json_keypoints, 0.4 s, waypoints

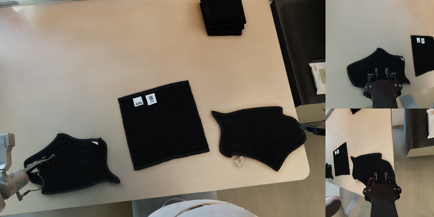R 297 -499 99, 45 42 -79, 1 -88 -47, 32. L 275 465 83, 45 -24 -86, 10 -94 32, 32. Camera 170 56 1032, 26 -3 -97, -10 -100 0
{"right": {"points": [243.1, -549.1, 193.4, 296.6, -475.5, 110.9, 297.1, -521.8, 86.5]}, "left": {"points": [220.6, 494.0, 186.4, 277.3, 440.8, 91.5, 271.9, 489.4, 75.1]}}

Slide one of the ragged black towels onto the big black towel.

{"right": {"points": [243.3, -549.3, 193.3, 296.8, -475.7, 110.8, 297.2, -521.9, 86.4]}, "left": {"points": [247.0, 303.8, 176.1, 295.3, 277.1, 66.4, 290.0, 329.0, 63.9]}}
